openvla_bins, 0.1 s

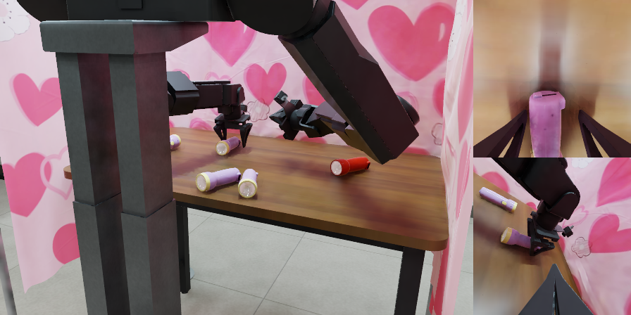R 108 -117 1202, -65 -13 74, 53 -78 33, 0. L -8 -49 1337, 6 90 42, 92 11 -37, 66. Camera 377, 0 -95 -30

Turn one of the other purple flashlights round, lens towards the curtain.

128 128 128 128 128 128 0 128 128 128 128 128 128 170
